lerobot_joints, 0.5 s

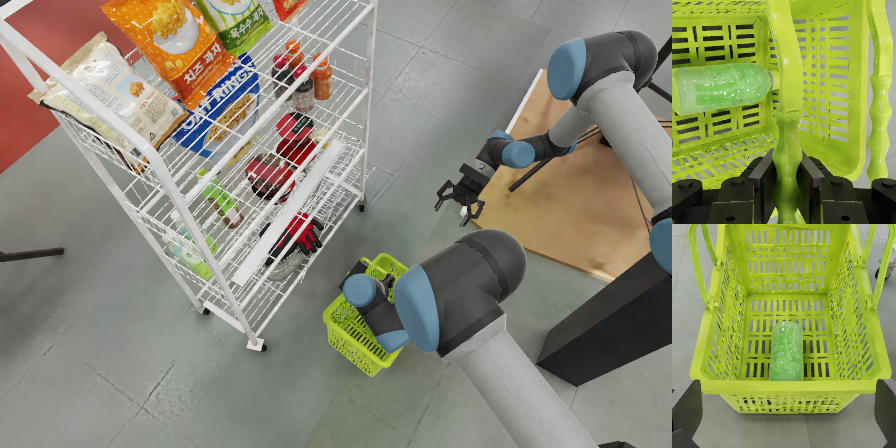R joints -223 -3 82 -124 -45 -144, 540 -324 354, 12 86 -50, 99 -14 0, 85. L joints -205 -5 82 -174 -114 -16, 591 13 351, -7 -42 -91, -17 -89 42, 8. Camera 437 509 1620, 27 -43 -86, -85 -53 0
{"right_j1.pos": -222.6, "right_j2.pos": -3.4, "right_j3.pos": 82.2, "right_j4.pos": -124.2, "right_j5.pos": -44.6, "right_j6.pos": -144.2, "right_grip.pos": 100, "left_j1.pos": -205.1, "left_j2.pos": -5.1, "left_j3.pos": 82.2, "left_j4.pos": -174.0, "left_j5.pos": -114.2, "left_j6.pos": -15.8, "left_grip.pos": 9}

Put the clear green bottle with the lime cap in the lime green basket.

{"right_j1.pos": -222.6, "right_j2.pos": -3.4, "right_j3.pos": 82.2, "right_j4.pos": -124.2, "right_j5.pos": -44.6, "right_j6.pos": -144.2, "right_grip.pos": 100, "left_j1.pos": -200.8, "left_j2.pos": -0.9, "left_j3.pos": 78.9, "left_j4.pos": -172.6, "left_j5.pos": -114.6, "left_j6.pos": -11.2, "left_grip.pos": 0}
